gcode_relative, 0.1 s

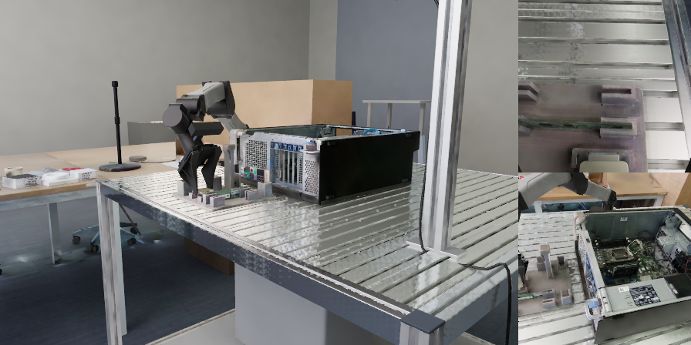R 572 -155 33, 56 37 -74, 55 -83 1, 42. Camera 1677 -135 283, -98 12 -18, 12 99 0

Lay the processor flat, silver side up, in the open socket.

G91 G1 X1.4 Y-0.4 Z3.0 A-0.4 B-0.6 C-0.1 S36.6
